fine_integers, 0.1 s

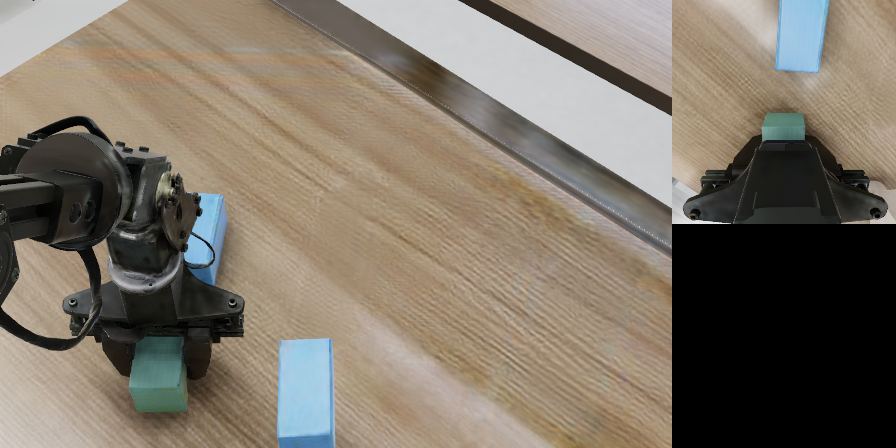R 224 132 25, 1 2 -100, 69 -73 -1, 30. Camera 42 -189 596, 45 43 -78, 69 -72 0
22375,13222,2527,-29044,-11595,-186,2992

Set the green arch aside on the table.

22138,13400,1765,-28978,-11776,-115,1954
